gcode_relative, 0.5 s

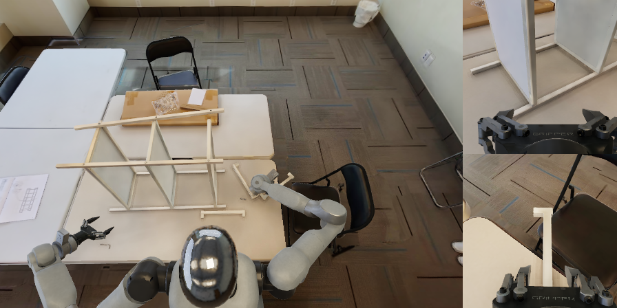R 543 -332 60, 35 -46 -82, -80 -60 -1, 50. L 298 576 150, 69 -42 -59, -51 -86 2, 102. Camera -97 -46 1387, 55 -1 -84, -1 -100 1

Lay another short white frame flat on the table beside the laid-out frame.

T1 G91 G1 X7.8 Y-8.5 Z-35.3 A-0.1 B0.0 C0.7 S50.4
